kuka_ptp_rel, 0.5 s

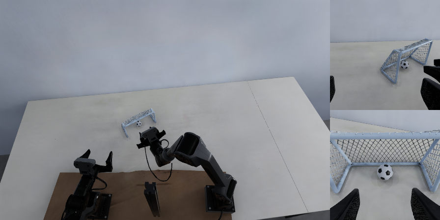R joints 59 123 -49 38 -54 -14, 341 53 80, 82 44 -37, 48 -88 1, 57. L joints -4 0 -1 4 19 -5, 184 258 180, 96 -17 -24, -17 -99 2, 100. Camera -184 -33 1050, 57 -2 -82, -5 -100 -1

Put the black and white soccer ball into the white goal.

R: PTP_REL {A1 0.04, A2 -0.04, A3 0.02, A4 0.11, A5 -0.12, A6 -0.09}
R: GRIP(57.9)
